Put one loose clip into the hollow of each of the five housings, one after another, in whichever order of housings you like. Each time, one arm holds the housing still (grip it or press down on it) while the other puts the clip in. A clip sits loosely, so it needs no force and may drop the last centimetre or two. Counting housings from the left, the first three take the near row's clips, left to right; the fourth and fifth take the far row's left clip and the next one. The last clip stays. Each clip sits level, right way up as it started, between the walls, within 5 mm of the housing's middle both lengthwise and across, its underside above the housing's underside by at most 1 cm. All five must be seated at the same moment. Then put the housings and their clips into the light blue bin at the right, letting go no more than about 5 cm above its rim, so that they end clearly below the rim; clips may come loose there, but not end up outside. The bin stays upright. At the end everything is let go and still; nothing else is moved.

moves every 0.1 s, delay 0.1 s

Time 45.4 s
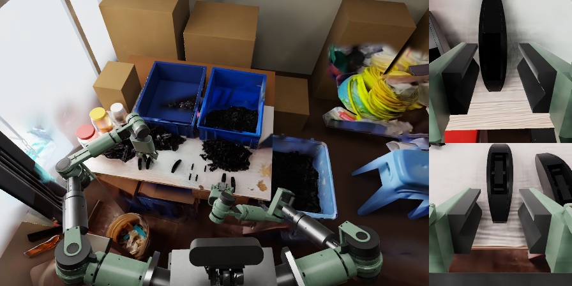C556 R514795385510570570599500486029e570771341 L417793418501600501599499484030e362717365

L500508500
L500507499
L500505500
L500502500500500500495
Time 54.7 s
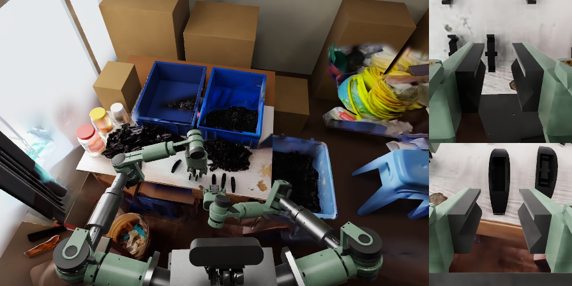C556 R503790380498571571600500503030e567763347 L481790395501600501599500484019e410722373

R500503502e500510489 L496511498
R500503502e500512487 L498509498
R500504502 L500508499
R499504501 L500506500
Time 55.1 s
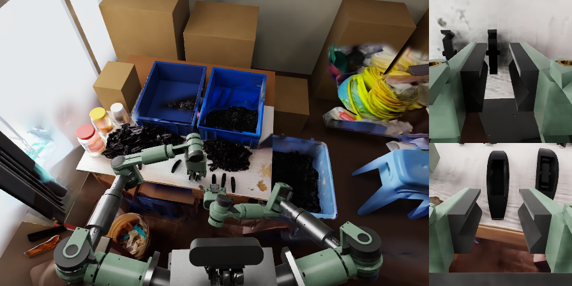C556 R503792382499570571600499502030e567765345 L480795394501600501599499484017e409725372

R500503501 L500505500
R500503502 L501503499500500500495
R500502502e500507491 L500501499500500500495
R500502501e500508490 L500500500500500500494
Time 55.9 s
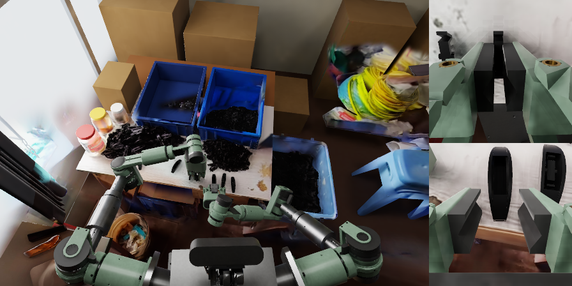C556 R503794383499570571600500503030e568768342 L480796394501600501599499484006e408726372

R500502502 L501494499500500500495
Re500505494 L500495500500500500495
Re499505493 L500495500500500500506
R500501500 L500495500
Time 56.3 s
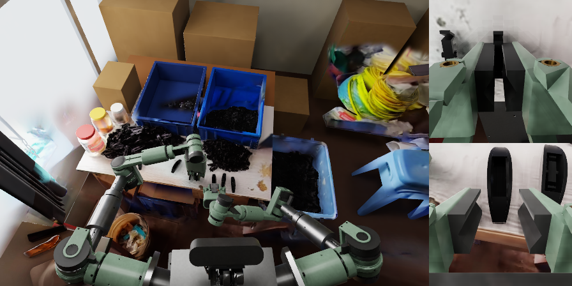C556 R503794384499570571600499502030e568769342 L480795394500600501599500484006e409725372

R500501500 L499494501
R500501500 L499495501
R500501501 L500495500
L500495500
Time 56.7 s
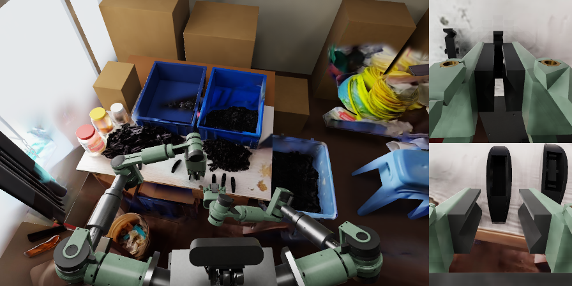C556 R503795384499570571600499502030e569770341 L480793394500600501599500484006e409724373

R500501500 L500496500
L500497500
R500501501 L500497500
L500497500
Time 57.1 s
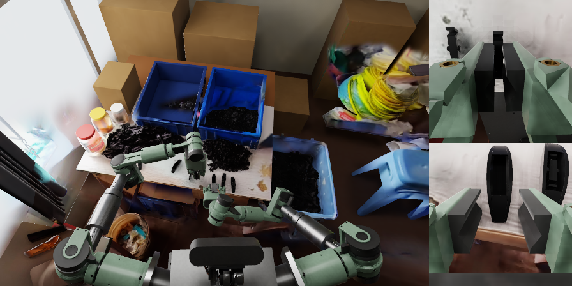C556 R503795384499570571600500503030e569770341 L480791394500600501599500484006e409723373

L499497501
R500501500500500500495 L499498501
R500501501500500500495 L500498500
R500501501500500500495 L500497500
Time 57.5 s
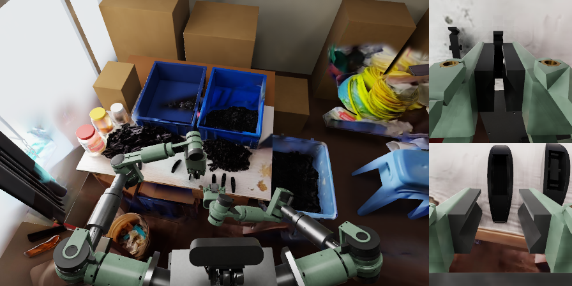C556 R503795384498570571600500503027e569770341 L480790394500600501599500484006e409723373

R500501500500500500493e499503495 L500497500
R500501500500500500493e499503495 L500498500
R500501500500500500493 L500498500
R500500501500500500493 L500497500
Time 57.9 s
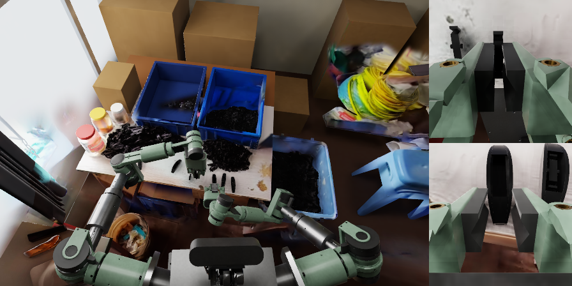C556 R503795384499570571600499502019e569771340 L480789394500600501599500484006e409722373

R500500501500500500495 L500497501
R500501500500500500495 L500498500
R500501500500500500506 L499498500
hold
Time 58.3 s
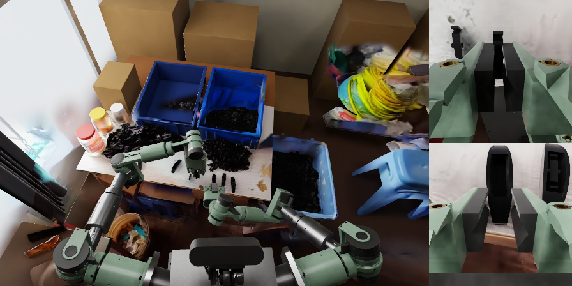C556 R503795384499570571600499502018e569771340 L480788394500600501599500484006e409721373

hold
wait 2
L514501499500497500500e515500498
L545504494500490500500e544501493
L565507487500485500500e564502487
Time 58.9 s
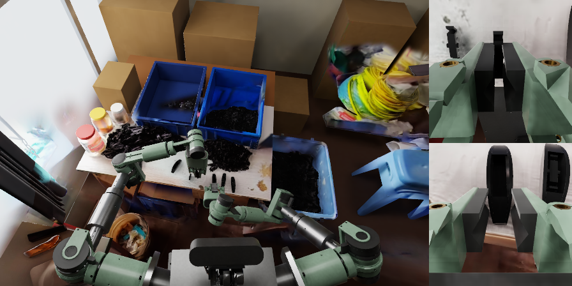C556 R503795385499570571600499502018e569771340 L485788394500600501599500489006e413721373

L552506486500489500500e552501486
L523502492500497500500e523500493
L504500498
hold
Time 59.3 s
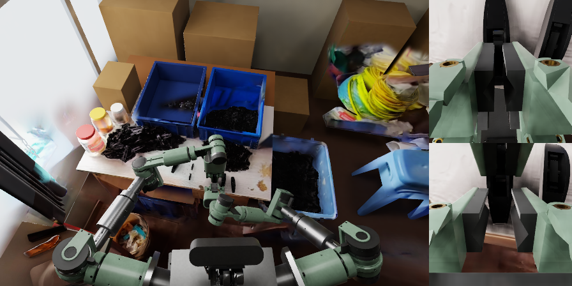C556 R503795385499570571600499502018e569771340 L502790390500600501600500501006e431722369

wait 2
L500501500
L499501500500499500500
L499501499
L499502499
L499503499500499500500
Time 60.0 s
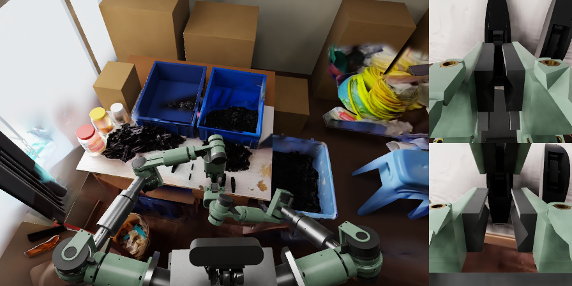C556 R503795385499570571600499502018e569771340 L502790390500600501600500502006e430722370

L499502500e497495502
L499502500e497493502
L499503500
L500503500
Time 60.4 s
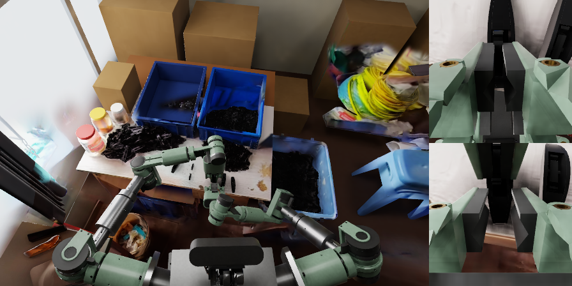C556 R503795385499570571600500502018e569771340 L501792390500600501600500503006e429721370

L500502500
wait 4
L501500499
L501500498
L501500498
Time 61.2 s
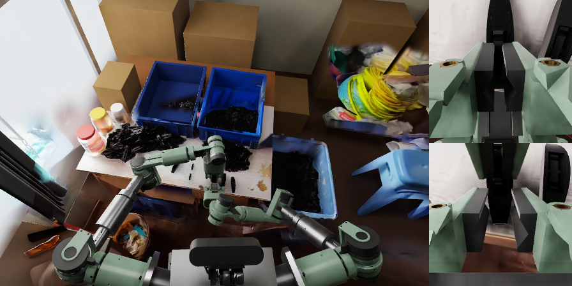C556 R503795385499570571600500502018e569771340 L501792390500600501600499503006e429721370

L501500498
hold
hold
hold
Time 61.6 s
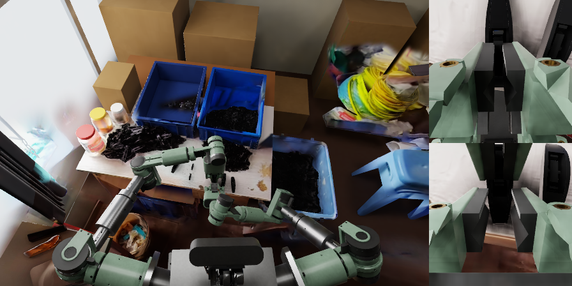C556 R503795385499570571600500502018e569771340 L501791390501600501600499503006e429721370

hold
L500500500500500500514
L501500500500500500511
L500500500500500500508
hold
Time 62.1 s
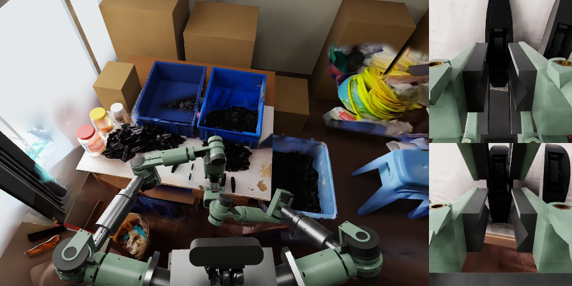C556 R503795385499570571600500502018e569771340 L501792390501600501600499503015e429721370

hold
hold
L500495501
L499489502
L499488502500500500516
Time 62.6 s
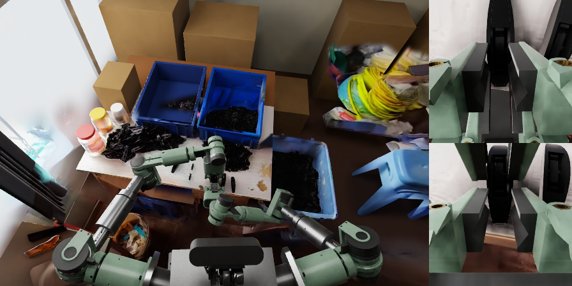C556 R503795385499570571600500502018e569771340 L501791390500600501600500503015e429721370

L500488501500500500516
L500493500500500500511
hold
hold
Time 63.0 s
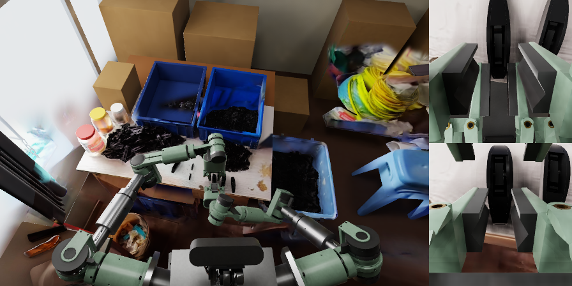C556 R503795385499570571600500502018e569771340 L501787390500600501600500502030e429718371

hold
L494501504e495501501
L477501516499499500500e480503505
L453503530498499499500e459506509
L431504540498498498500e440509510
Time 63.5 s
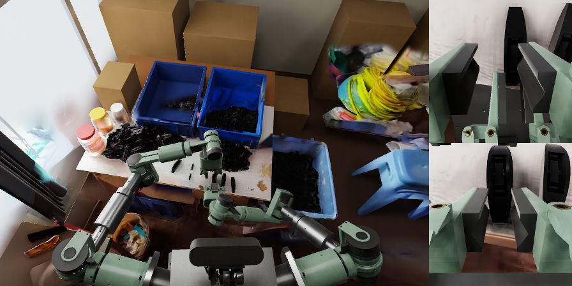C556 R503795385499570571600500502018e569771340 L494787394501600500600499503030e422719372

L412505544498497499500e427509506
L399505543499497499500e420508500
L390504537500497500500e415507492
L387502528501497501500e417504485
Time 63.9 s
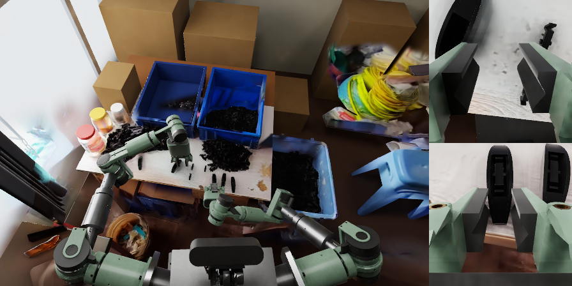C556 R503795385499570571600500502018e569771340 L455789411503600498600497505030e392722372

L392499519501497501500e424501480
L407497510501498502500e437498478
L428496505502498502500e452497481
L457497502e472498487
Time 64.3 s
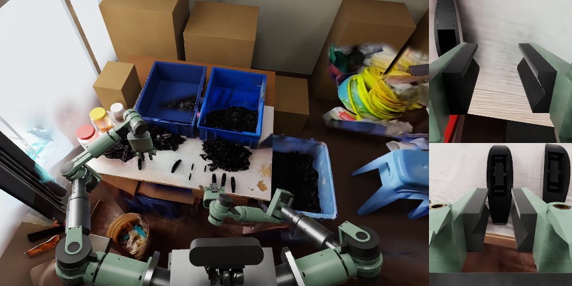C556 R503795385499570571600500502018e569771340 L412788418500600500600499508030e364722364

L484499500e490499495
L497500500
hold
hold
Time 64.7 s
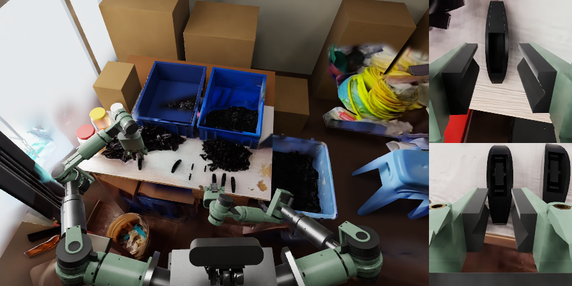C556 R503795385499570571600500502018e569771340 L405787418500600501600500509030e357722361

hold
R500500500500500500514 L500505499
R500500500500500500514 L500510499
R500500500500500500511 L499511498
L499511498
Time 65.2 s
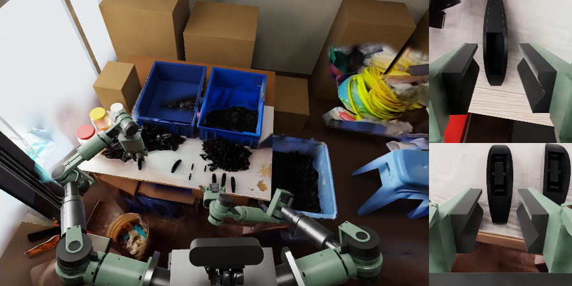C556 R503795385499570571600499502028e569771340 L405790417501600501600499509030e357723361

L500511499
L500509500
L500508500
L501508500
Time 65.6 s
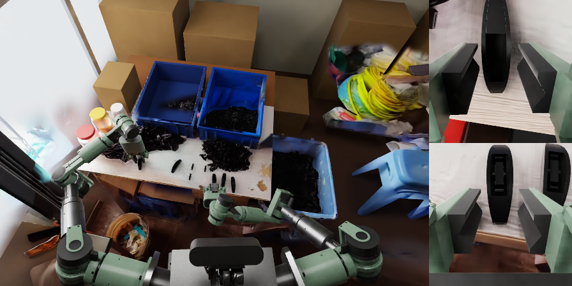C556 R503795385499570571600499502029e569771340 L405794417501600501600499509030e357725360

L501507500
L500505500
L500502500500501500495
L500501500500501500495
